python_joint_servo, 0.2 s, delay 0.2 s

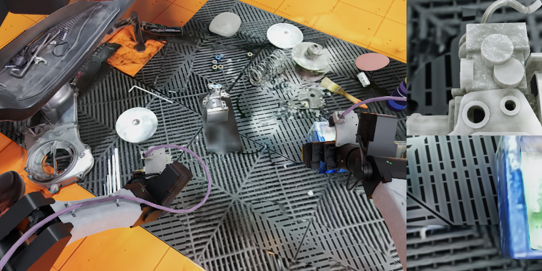R joints -4 81 64 -35 -7 -10, 377 -312 180, 62 9 -78, 16 -99 1, 93. L joints -44 102 50 -7 -41 -42, 348 130 54, 73 20 -65, 22 -97 -6, 65. Camera -2 -22 854, 51 3 -86, 6 -100 0
right.servo_j([-0.061, 1.407, 1.112, -0.606, -0.129, -0.179])
right.gripper.move(0.093)
left.servo_j([-0.760, 1.776, 0.878, -0.123, -0.713, -0.734])
left.gripper.move(0.065)

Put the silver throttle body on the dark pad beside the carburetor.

right.servo_j([-0.081, 1.403, 1.114, -0.650, -0.155, -0.208])
right.gripper.move(0.094)
left.servo_j([-0.761, 1.741, 0.900, -0.117, -0.741, -0.739])
left.gripper.move(0.023)
